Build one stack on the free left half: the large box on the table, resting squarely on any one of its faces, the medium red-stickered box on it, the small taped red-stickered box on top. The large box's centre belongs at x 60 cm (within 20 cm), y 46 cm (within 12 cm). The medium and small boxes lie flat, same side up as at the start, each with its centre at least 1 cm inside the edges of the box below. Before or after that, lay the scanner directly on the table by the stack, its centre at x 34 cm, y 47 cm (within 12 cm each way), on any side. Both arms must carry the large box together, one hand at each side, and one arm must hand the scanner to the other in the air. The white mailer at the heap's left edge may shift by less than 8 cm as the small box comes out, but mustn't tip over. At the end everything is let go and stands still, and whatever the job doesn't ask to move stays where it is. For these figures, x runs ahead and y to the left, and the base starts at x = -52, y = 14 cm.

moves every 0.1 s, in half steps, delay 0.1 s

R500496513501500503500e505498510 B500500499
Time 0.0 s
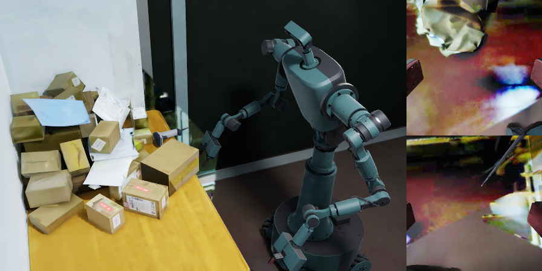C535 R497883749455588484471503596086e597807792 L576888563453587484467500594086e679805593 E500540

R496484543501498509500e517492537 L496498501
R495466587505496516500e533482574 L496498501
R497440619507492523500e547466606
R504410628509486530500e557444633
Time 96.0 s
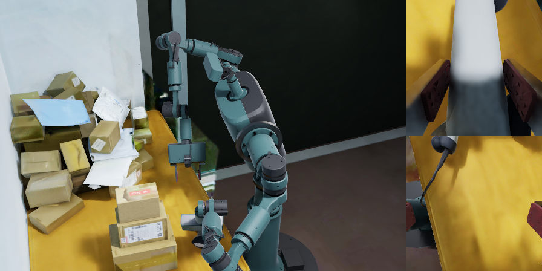C535 R485799608505589455400501491086e467676683 L500826562502588548600499497039e510742458 E500572

L502518500
L502514500
L502510500
L500508500
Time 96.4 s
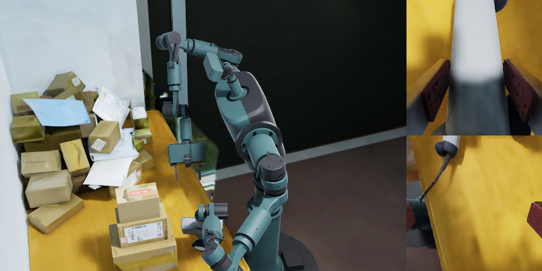C535 R485799608505589455400501491086e467676683 L500830561502588547600499498039e511744458 E500572

L500506500
L500502500500500500530
L500500500500500500530
L500500500500500500524
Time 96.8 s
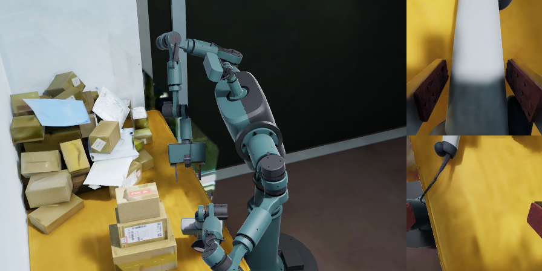C535 R485799608505589455400501491086e467676683 L500831562502588548600499498054e511745458 E500572

L500500500500500500505
hold
hold
hold
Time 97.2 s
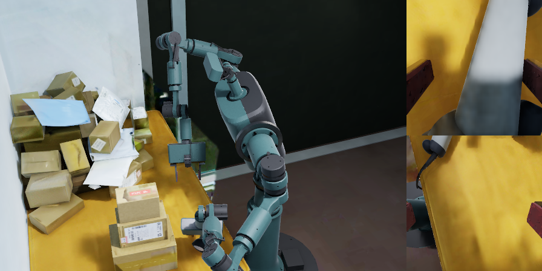C535 R485799608505589455400501491086e467676683 L500831562502588548600499498069e511745458 E500572

L500488498
L501476496
L499476496
L499476496500500502509
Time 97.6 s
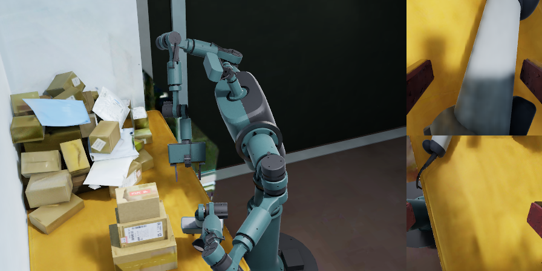C535 R485799608505589455400501491086e467676683 L500828561502588547600499497069e511743457 E500572

L499474494500500502509
L499472494
L499472494
L499472496
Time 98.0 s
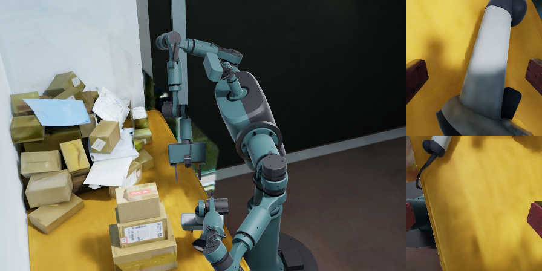C535 R485799608505589455400501491086e467676683 L500823560502588547600500497078e512739456 E500572

L497474495500500500508
L497472493500500500508
L499472494
L499472494
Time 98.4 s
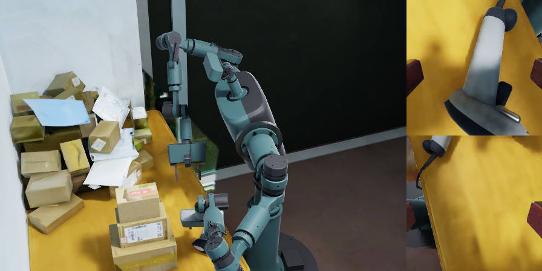C535 R485799608505589455400501491086e467676683 L500816559502588548600499497086e513734455 E500572

L499472494
L499486496
hold
hold
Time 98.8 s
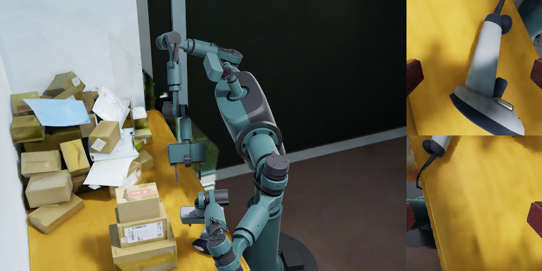C535 R485799608505589455400501491086e467676683 L500812558501588548600500497086e513731454 E500572

hold
hold
hold
hold
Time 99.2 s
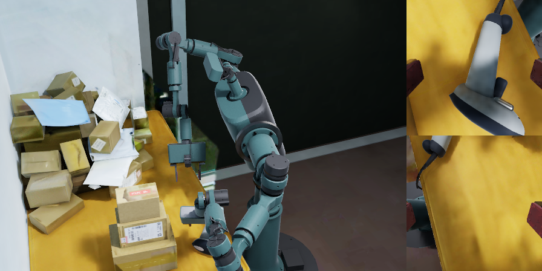C535 R485799608505589455400501491086e467676683 L500812558501588548600500497086e513731454 E500572

hold
hold
hold
hold
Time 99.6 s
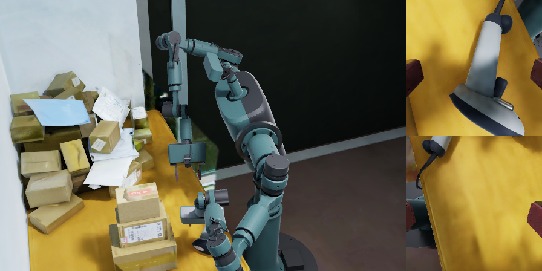C535 R485799608505589455400501491086e467676683 L500812558501588548600500497086e513731454 E500572

hold
hold
hold
hold
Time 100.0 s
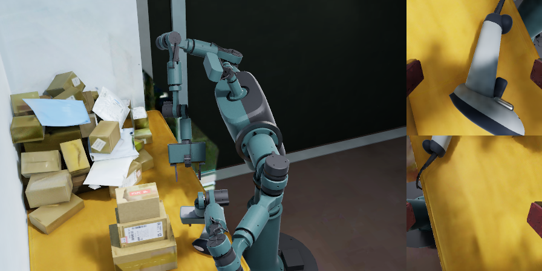C535 R485799608505589455400501491086e467676683 L500812558501588548600500497086e513731454 E500572

done
